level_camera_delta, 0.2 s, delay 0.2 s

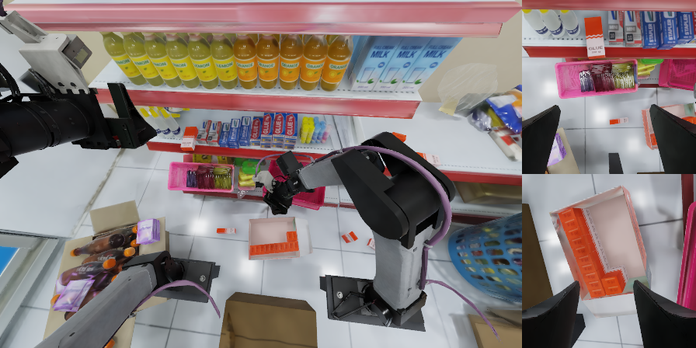R 28 656 194, -58 81 -10, 25 29 92, 52. L -284 264 247, 10 58 81, 99 -2 -11, 87. Camera 976, -4 89 46, 100 4 0

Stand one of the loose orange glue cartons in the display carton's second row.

R442535503502489507501 L500500500
